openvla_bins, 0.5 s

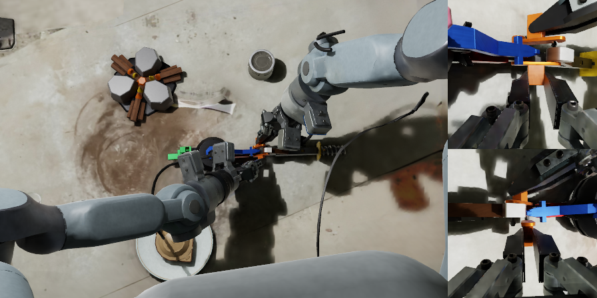R 83 -17 1197, -39 44 81, -91 -5 -41, 10. L 86 27 1197, 59 -29 76, 75 -17 -64, 15. Camera 1204, 0 -20 -98

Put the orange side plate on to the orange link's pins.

129 131 128 128 112 130 0 128 128 128 128 128 128 0
